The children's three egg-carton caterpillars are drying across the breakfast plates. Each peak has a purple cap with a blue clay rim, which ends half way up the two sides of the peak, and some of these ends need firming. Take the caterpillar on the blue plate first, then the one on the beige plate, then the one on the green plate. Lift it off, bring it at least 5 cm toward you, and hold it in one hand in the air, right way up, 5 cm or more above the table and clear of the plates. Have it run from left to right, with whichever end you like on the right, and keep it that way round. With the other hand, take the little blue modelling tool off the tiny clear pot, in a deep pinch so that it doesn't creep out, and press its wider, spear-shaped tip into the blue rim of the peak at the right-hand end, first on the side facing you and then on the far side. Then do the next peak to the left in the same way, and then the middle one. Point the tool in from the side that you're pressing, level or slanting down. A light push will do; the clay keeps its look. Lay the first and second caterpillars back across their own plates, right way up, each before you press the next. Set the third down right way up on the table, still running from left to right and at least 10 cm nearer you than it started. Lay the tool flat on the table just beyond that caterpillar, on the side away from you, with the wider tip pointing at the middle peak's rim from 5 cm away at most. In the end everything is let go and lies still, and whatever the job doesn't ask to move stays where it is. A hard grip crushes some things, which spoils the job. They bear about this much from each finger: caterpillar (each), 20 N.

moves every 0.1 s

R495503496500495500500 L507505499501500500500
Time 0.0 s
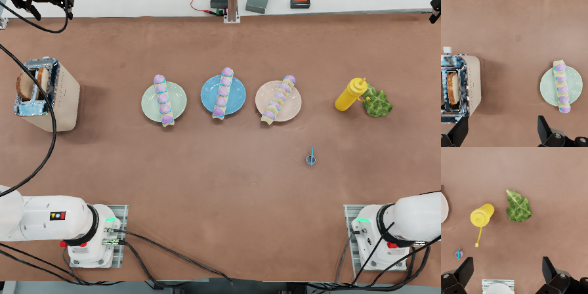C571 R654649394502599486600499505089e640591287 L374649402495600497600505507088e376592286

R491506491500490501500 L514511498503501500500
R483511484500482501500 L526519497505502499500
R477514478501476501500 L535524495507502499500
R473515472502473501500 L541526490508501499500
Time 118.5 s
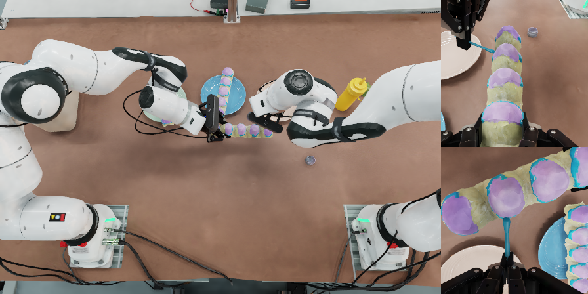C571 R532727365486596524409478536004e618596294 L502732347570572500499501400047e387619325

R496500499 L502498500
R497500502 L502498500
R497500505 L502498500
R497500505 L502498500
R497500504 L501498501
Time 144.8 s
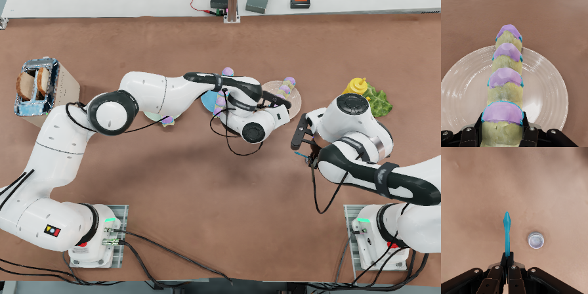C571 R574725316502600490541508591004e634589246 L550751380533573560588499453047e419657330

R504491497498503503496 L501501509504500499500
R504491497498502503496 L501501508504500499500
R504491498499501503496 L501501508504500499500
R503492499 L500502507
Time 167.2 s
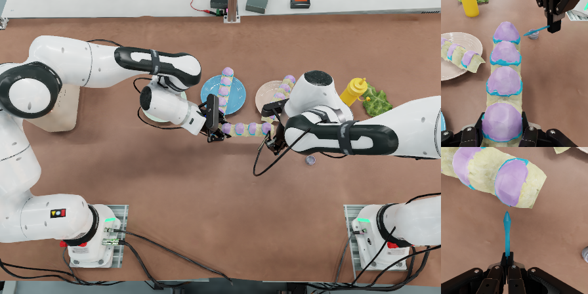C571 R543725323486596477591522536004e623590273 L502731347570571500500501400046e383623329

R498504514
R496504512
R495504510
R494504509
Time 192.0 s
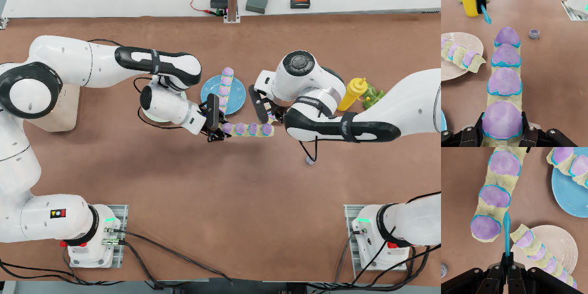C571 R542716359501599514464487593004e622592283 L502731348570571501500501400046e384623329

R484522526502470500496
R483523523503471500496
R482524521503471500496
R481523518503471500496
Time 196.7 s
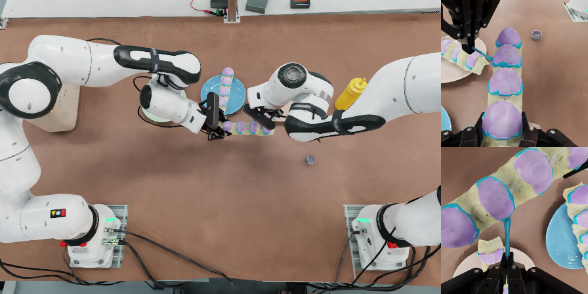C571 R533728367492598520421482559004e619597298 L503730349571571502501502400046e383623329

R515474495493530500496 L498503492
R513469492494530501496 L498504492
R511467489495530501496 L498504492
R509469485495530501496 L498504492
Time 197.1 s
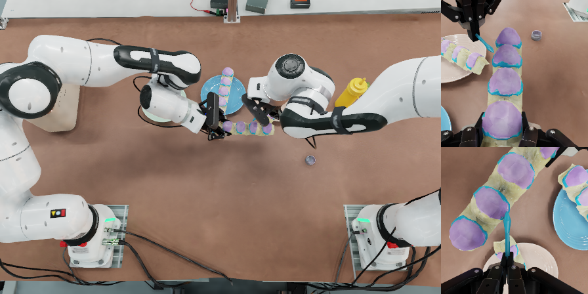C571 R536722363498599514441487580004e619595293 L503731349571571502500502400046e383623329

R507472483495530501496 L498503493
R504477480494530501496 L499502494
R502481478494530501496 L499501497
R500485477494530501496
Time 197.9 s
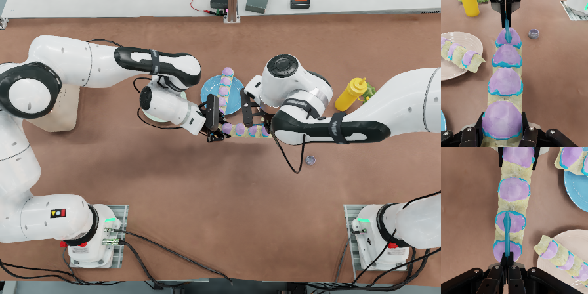C571 R535717346503600500494500600004e619593285 L502731347570571501500501400046e383623329

R492491474494530501496
R491493475494530501496
R489495475494530501496
R488499477494530502496
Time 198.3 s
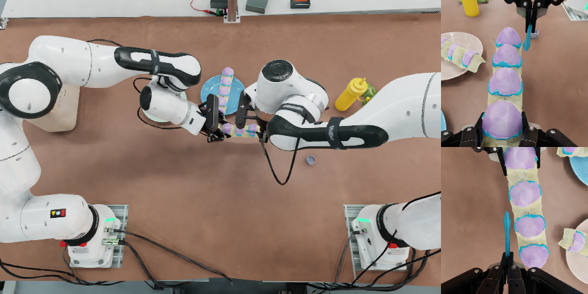C571 R531717336503600493522506597004e618593284 L502731347570571500500501400046e383623329

R488502478493531502496
R487506480493531502496
R487510482493531502496
R485513485493530502496
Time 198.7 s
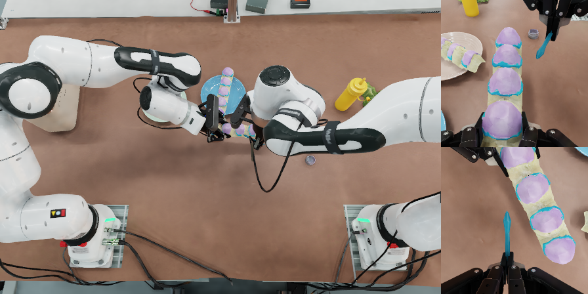C571 R528719328501599487549511586004e617593284 L502731347570571500500501400046e383623329

R482516488492530503496
R481516492492531503496
R481516495492531503496
R481514499493531503496
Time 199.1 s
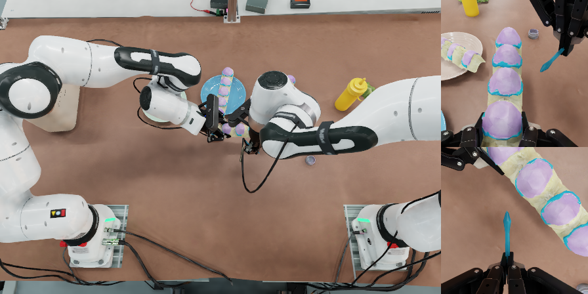C571 R524723323497598481571516568004e616594287 L502731347570571500500501400046e383623329

R481512502493531503496
R481508506493531503496
R483506508494529503496
R486504511495523503496
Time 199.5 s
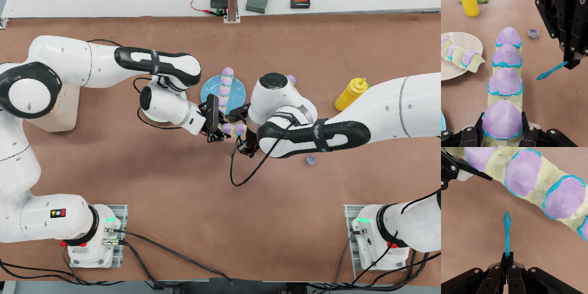C571 R520726321491597476587519546004e615595290 L502731347570571500500501400046e383623329

R489503514497516503496
R492503517499510503496
R493503517499507504496
R493502518500505504496
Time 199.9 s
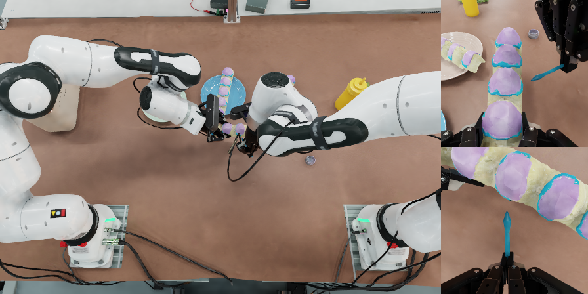C571 R520727322489596476590520539004e614596291 L502731347570571500500501400046e383623329

R493502519499505503496
R493502518500504503496
R493501517500504503496
R493500515500503503496
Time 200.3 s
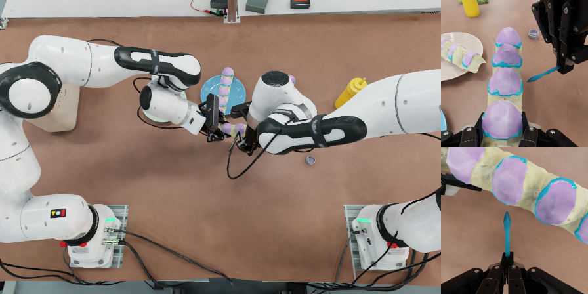C571 R520728323489596475590520538004e614596292 L502731348570571500500501400046e383623329

R493500514500503503496
R493500514500503503496
R494500514500503503496
R495500512500503503496
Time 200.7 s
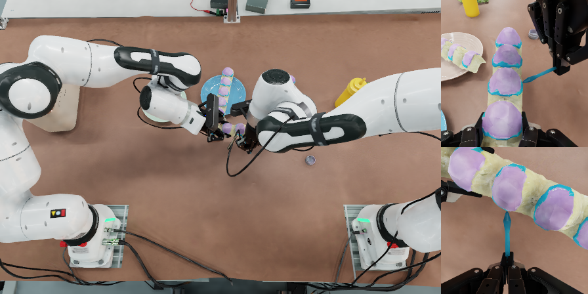C571 R519727325487596476591521537004e614597292 L502731348570571500500501400046e383623329

R496500507
R497500503
hold
hold
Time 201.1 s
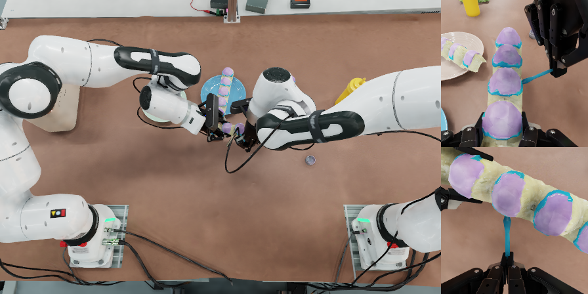C571 R518728327486596476591523535004e614597293 L502731348570571501500501400046e383623329

hold
hold
L501500498
hold
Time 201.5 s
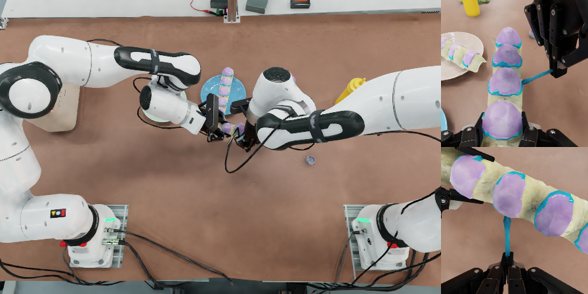C571 R518728327485596476591523535004e614597293 L502731348570571501500501400046e383623329

hold
hold
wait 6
R503500497501497500496
R504500493501495499496
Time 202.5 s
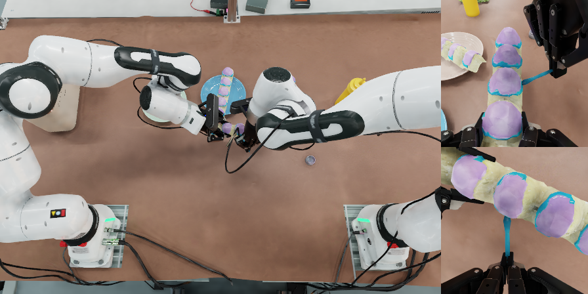C571 R518728327485596476590523536004e614597293 L502731348570571501500501400046e384623329

R508499491503487499496
R513497490505481499496
R517492492507475498496
R521487495508473497496 L497500504
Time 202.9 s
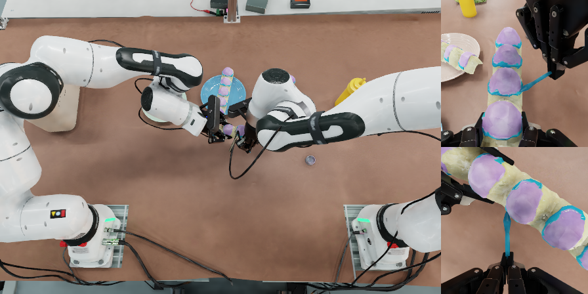C571 R518727326487596476582524552004e614597293 L503731346570571500499501400046e384623329

R523480500509472497496 L496500505
R524476505510471497496 L496500505
R523474510510471497496 L496500505
R522474512510471496496 L496500505
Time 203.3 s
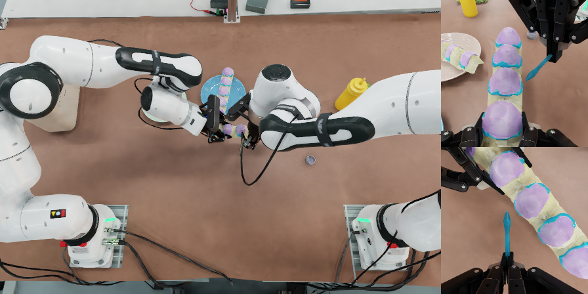C571 R523722328492598481564520575004e616595289 L503731347570571500500500400046e384623329

R520477516510471496496 L497500503
R517479519510471496496
R514483522509471497496
R513486524509472497496
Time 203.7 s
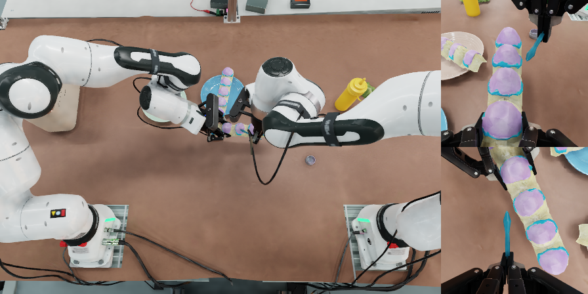C571 R526717333496599487543513590004e617593286 L502731348570571501500500400046e383623329

R511490527509472496496 L501500498
R510493528509472496496 L501500498
R508495529508472496496 L501500498
R506498530508472497496 L501500498
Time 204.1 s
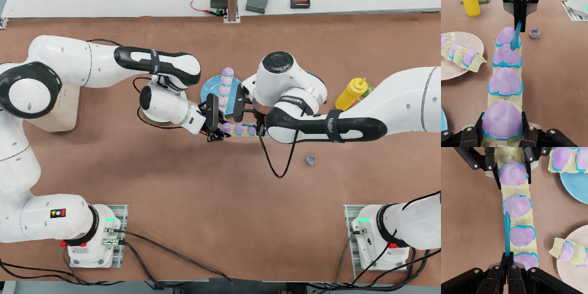C571 R528715342499600495516505599004e618593286 L502731348570571501500500400046e383623329

R503500532508472497496
R500503533508471497496
R496507534508471498496
R493510534507472499496
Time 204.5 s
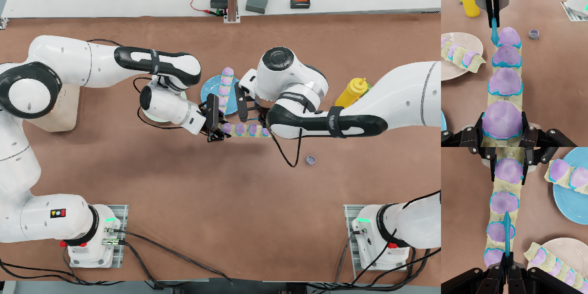C571 R530714352501600504484496599004e618594289 L502731347570571500500500400046e383623329

R492513533507472499496
R491515532507472499496
R489517529507472499496
R488519527508472499496
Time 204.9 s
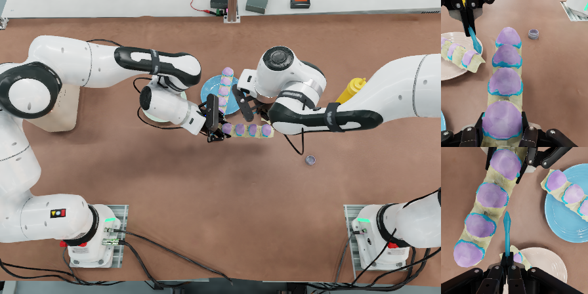C571 R528717361498599511457489590004e618596294 L502731347570571500500500400046e383623329

R486519523508472499496
R485520521508472499496
R484518517508471499496
R484517515508471499496
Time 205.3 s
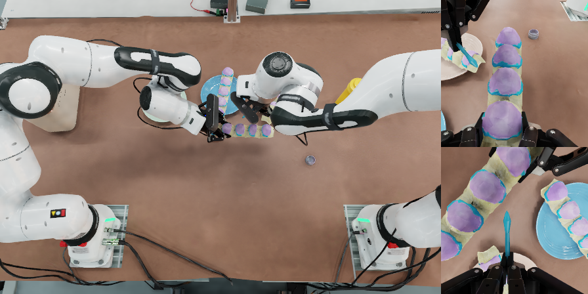C571 R525722366494598518434483573004e617599299 L502731347570571500500500400046e383623329

R483515511507471499496
R482513508507472499496
R482511505508472499496
R482509503508473499496
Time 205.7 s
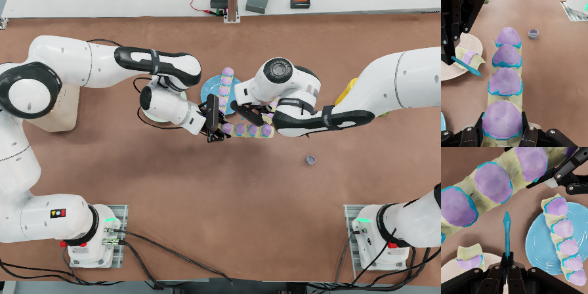C571 R521725369489597522416479550004e616601302 L502731347570571500500500400046e384623329

R485508501506479499496
R490508497504487499496
R493508494502493499496
R495507493502496499496
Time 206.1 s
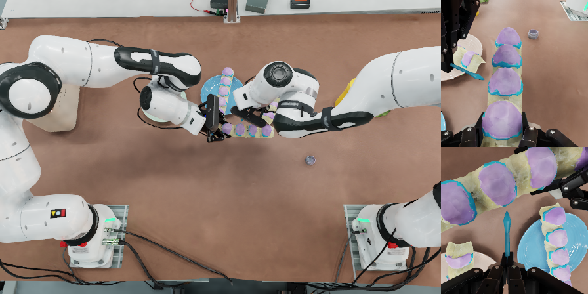C571 R519726369486596523411478539004e616602303 L502731347570571500500501400046e384623329

R496507490501497500496
R495507487
R496507488
R496506489
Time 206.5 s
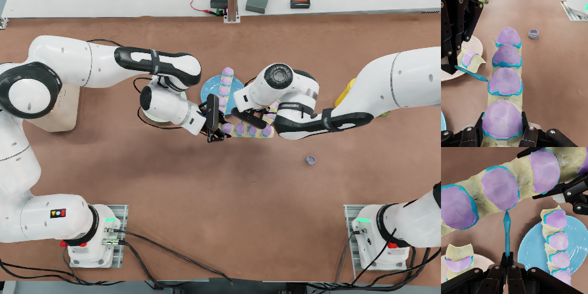C571 R519727368486596523410477538004e616602303 L502731347570571501500501400046e384623329

R496505491
R496504492
R496504492
R496503492
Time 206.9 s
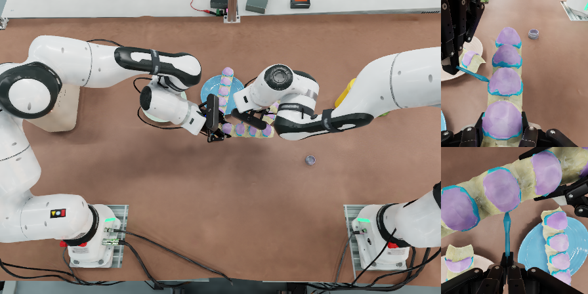C571 R519727367486596523410478537004e616602303 L502731347570571501500501400046e384623329

R496503493
R497502495
R498502497
R499501498 L500499502
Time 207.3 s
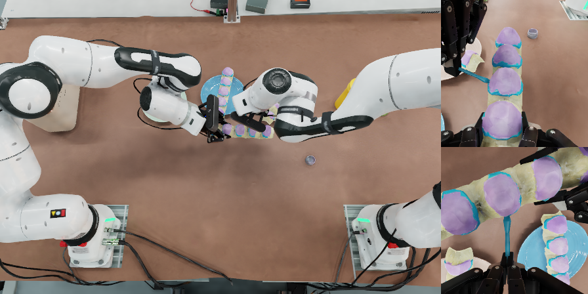C571 R518727366486596524410477536004e615602303 L502732347570571500500501400046e384623329

R500501499 L500499503
L500499503
L500499503
L500499503
L501499503
L501499502
L501499502
L501499502
L501499502
L501499502
L501499502
L501499502
L501499502
L501499502
L501499502
L501499502
R500501506 L501499502
R500501512 L501499502
R504501510500497498496 L502504492500499501500
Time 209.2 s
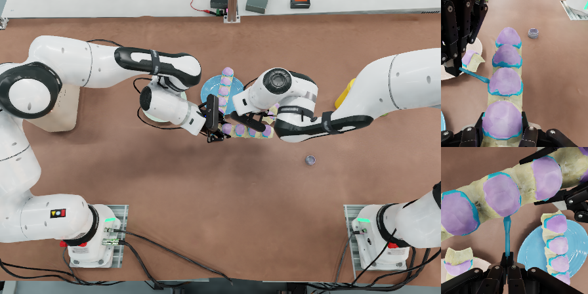C571 R518728367485596524410477537004e615602303 L502732347570571501500501400046e384623329

R509502507500494495496 L504509481
R515502503500490493496 L506519468499499503500
R520501500500487491496 L505527456498499503500
R521499500500488491496 L503529452497500504500e502505503
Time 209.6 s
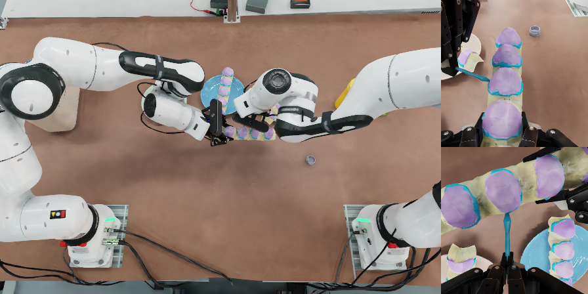C571 R521730366488597523406482529004e615602304 L505735344569572504502503400046e385623328

R522496500501488491496 L500535453496500503500
R523493501501489491496 L497539460497501503500
R523491501501489492496 L495541465496502502500
R522489502502491493496 L497537467495502500500
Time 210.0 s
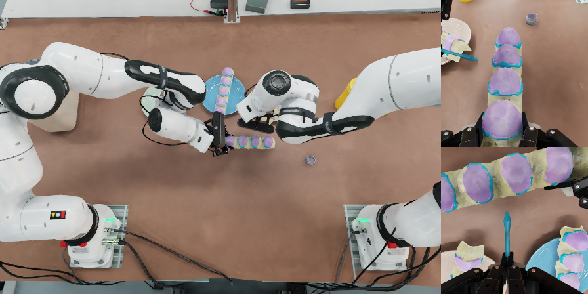C571 R524732364491597521403487519004e616602304 L505743339566575507505505400046e386624329

R524488502502491492496 L500533470494503499500
R525487502502491492496 L501529473494503499500
R525486502502491492496 L501525475495504498500
R524485503502493493496 L501521477495504498500e489530518
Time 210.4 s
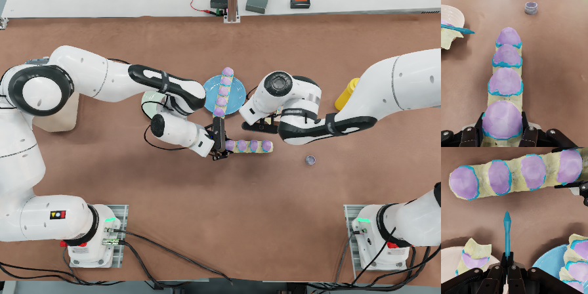C571 R527732363494598520401492510004e617601303 L504750337565576507505504400046e386629332

R522486503502494493496 L502517478496504498500
R521486503502494493496 L503514478495504497500
R521486502502494493496 L503512479495503497500
R522486502502493493496 L503510480495503497500
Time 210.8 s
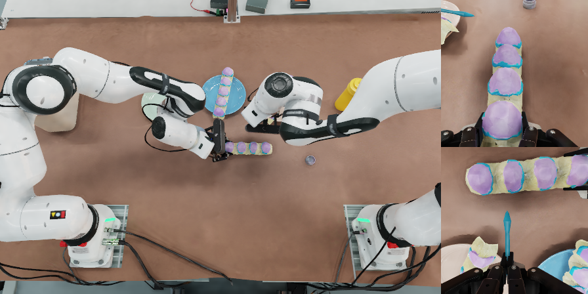C571 R530732362497598520400496505004e618600302 L504753336565576507505505400046e385632334

R520486503502495494496 L503508480495503497500
R518486505502496495496 L504506480495503497500
R515486506502498496496 L504505480495503497500
R514486506502499497496 L504505481495503497500
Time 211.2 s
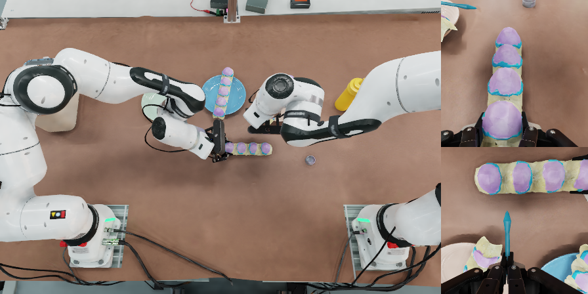C571 R531732361498598520400498501004e618600301 L504754336565576506504505400046e385633335

R513486506502499497496 L504505481495503497500
R513486506502499497496 L503504484496502497500
R511487505502499497496 L501503488496502498500
R508490502 L500502492
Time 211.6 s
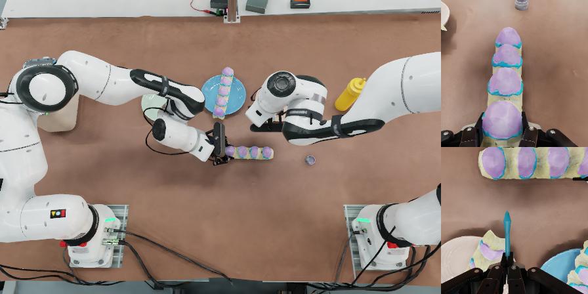C571 R534729363500597522400500500004e619598299 L505755332567574502503501400046e383637337

R504495500 L499500496
L499498498
R499502499 L499497499
R498503500 L499497500
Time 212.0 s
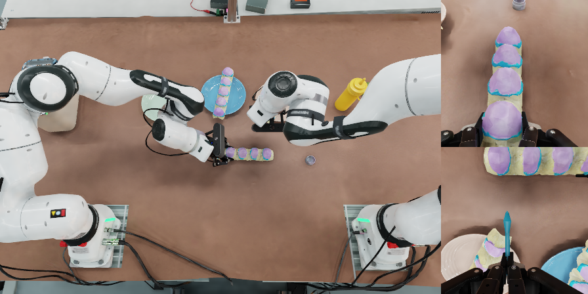C571 R535728363501597523400501500004e619597298 L505755331567574501502499400046e383638337

R497502500 L499498501
R497502501 L498499502
R497502501 L498499502
R497502501 L498499502
R497502501 L498499502
R497502501 L498499502
R497502501 L499499502
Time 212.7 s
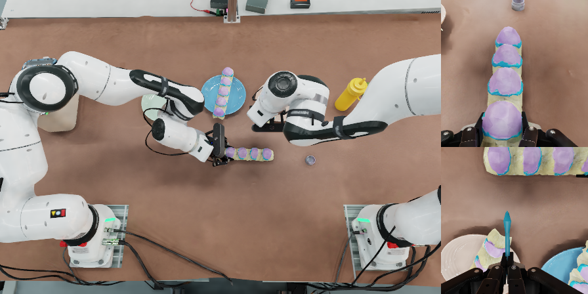C571 R535728363501597523400501500004e619597298 L505754331567574501501500400046e383638337

R497502501
R497502501
R497502501 L499502499
R497501501 L500502498
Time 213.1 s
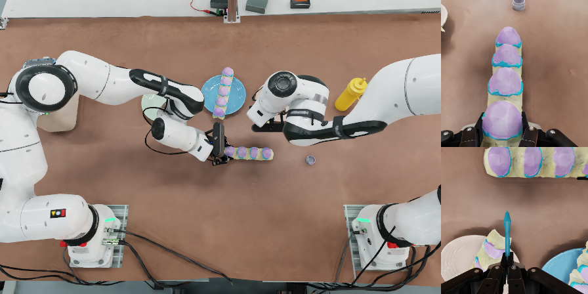C571 R535729362501597522400501500004e619598298 L505754332567574501501501400046e383637337

R498500501 L500502498
R498500501
hold
hold
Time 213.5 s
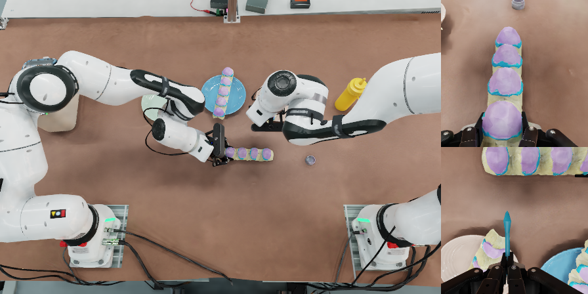C571 R534729363501598522400501500004e619598299 L505755331567575501501500400046e384637337

hold
hold
L500500501501499500540
L500500501501499500540
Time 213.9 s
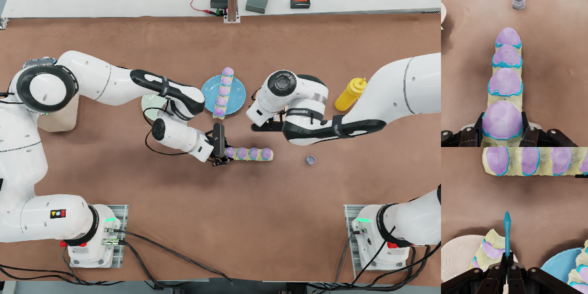C571 R534729363501598522400501500004e619598299 L505755331567575501502500400054e384637337

L500500501500499500540
L500500501500500500527
L500500500501500500514
hold
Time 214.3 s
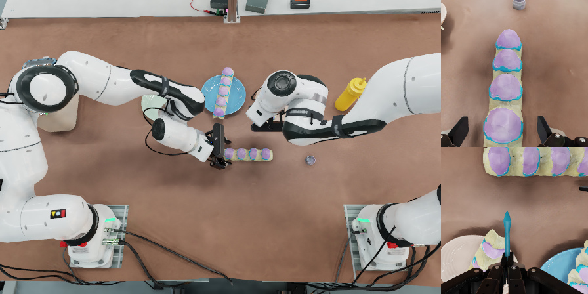C571 R534729363501598522400501500004e619598299 L505755331567575501502500400088e384637336

hold
hold
hold
hold
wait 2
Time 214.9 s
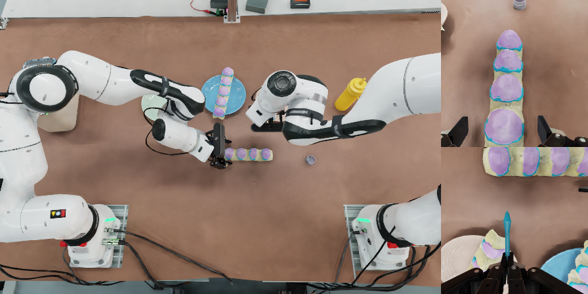C571 R534729363501598522400501500004e619598299 L505755332567575502502501400088e384637336

hold
hold
L499486500
L500472501
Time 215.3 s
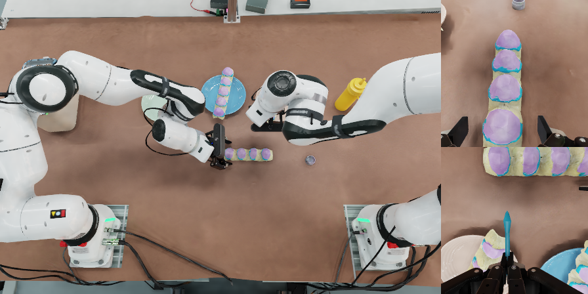C571 R534729363501598522400501500004e619598299 L505754331567574502501501400088e384635336

R494505499 L496458501
R487510498 L492449501
R480515498 L487444501
R471523497 L475450502498498501500
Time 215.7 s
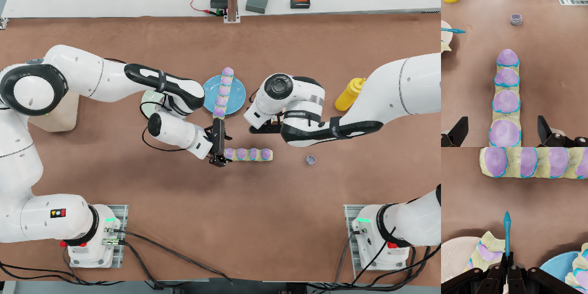C571 R532730362501597523400501499004e618599299 L505743331568574501500502400088e384627332

R465529498 L465456502498497501500
R461534498499503501496 L458462502497497501500
R464539499499503500496 L453468501497497501500
R468542500499503500496 L451471501497497501500
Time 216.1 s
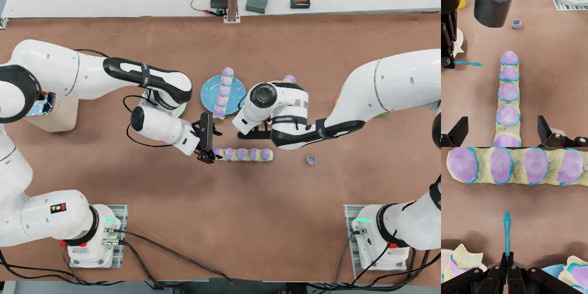C571 R522739360499597522400500498004e611606307 L494731331567574502500503400088e376615323

R471543501500503499496 L452472501497498500500
R480531502500503499496 L466478501
R486526503500503500496 L468478501
R493519504 L470478501
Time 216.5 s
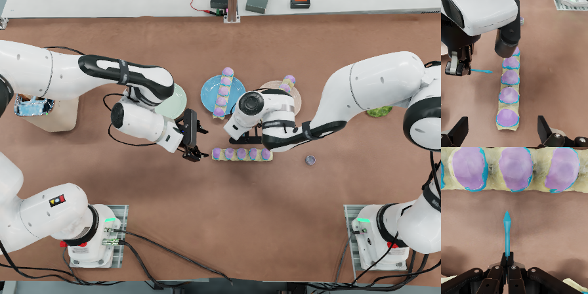C571 R516750359500598521400500499004e605613313 L482726331566575502503500400088e367609317

R497516505501503500496 L471476501
R497514504 L472477503
R496511503 L478481504
R495507502 L483482504
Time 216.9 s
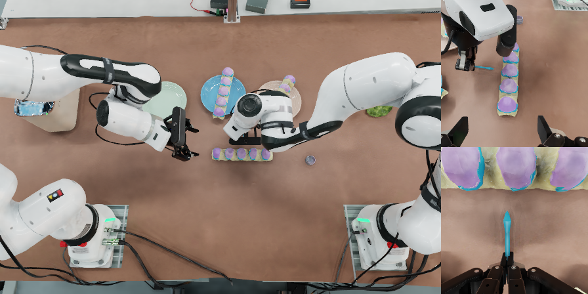C571 R516754360501598521400501500004e603616315 L474723331566575502504500400088e362606311

R495505502 L487483503
R495503502 L489483503
R495502501 L490484504
R496502501 L491484505
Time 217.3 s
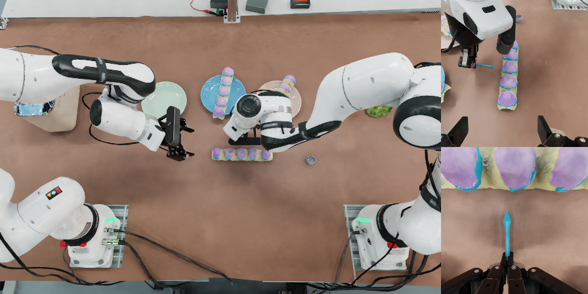C571 R516755360501598521400501500004e603616315 L470721331566575502504500400088e360604308

R496503501 L492484505e498492487
R496503501 L492484505e498492487
R496503501 L494484505
R496503501 L497485506
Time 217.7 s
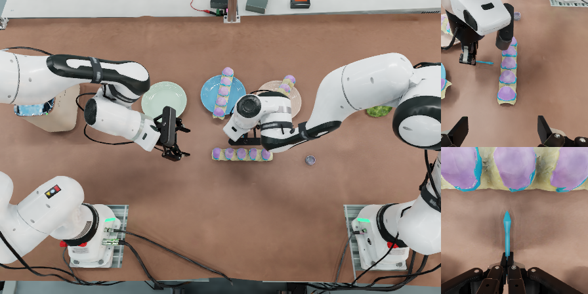C571 R516755360501598521400501500004e603617315 L467721330565576502502501400088e359603306

R496502501 L502484506
R496502501 L505484506
R497501501 L506484506
L506484506
